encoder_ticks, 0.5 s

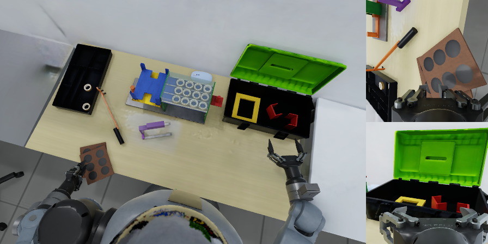R joints -93 76 59 117 18 -12 -35, 419 -331 117, 93 27 -26, 28 -96 0, 103. L joints 150 -81 -70 -132 49 -13 7, 119 436 54, 70 14 -70, -70 -9 -71, 24. Camera 124 8 948, 30 8 -95, 25 -97 0
987,2914,2717,3376,2257,1913,1653,103,3759,1130,1249,550,2606,1903,2127,24

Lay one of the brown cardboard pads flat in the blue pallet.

987,2914,2717,3376,2257,1913,1653,103,3775,1096,1371,742,2791,1761,1665,24
